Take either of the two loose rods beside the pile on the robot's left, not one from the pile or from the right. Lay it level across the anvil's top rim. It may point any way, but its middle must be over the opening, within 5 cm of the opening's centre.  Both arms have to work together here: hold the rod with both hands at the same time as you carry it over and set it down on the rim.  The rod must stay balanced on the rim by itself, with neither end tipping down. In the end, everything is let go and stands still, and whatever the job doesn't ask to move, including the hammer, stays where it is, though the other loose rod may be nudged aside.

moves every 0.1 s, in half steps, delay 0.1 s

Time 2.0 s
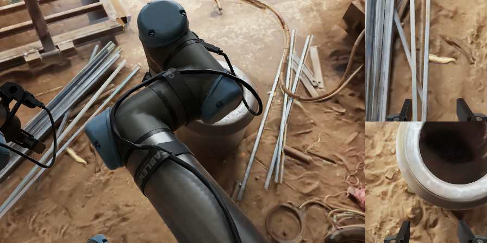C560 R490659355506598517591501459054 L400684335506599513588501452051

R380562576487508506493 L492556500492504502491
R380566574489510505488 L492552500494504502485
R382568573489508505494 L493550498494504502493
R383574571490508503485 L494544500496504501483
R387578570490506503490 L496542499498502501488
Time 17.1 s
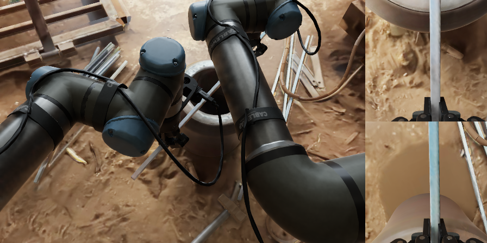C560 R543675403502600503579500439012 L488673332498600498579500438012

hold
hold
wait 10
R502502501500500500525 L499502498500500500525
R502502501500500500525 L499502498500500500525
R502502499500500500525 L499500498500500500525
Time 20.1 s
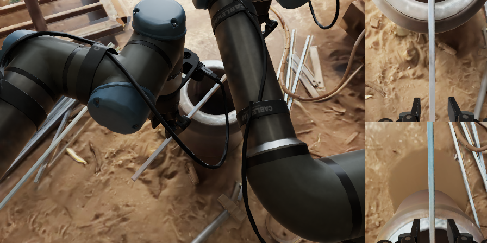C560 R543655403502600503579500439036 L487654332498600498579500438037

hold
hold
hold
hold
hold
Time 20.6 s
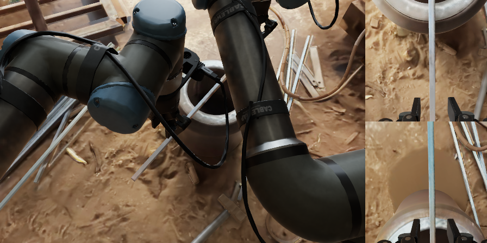C560 R543655403502600503579500439036 L487654332498600498579500438037

hold
hold
hold
hold
hold
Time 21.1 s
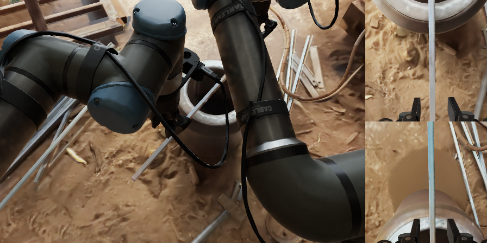C560 R543655403502600503579500439036 L487654332498600498579500438037

done
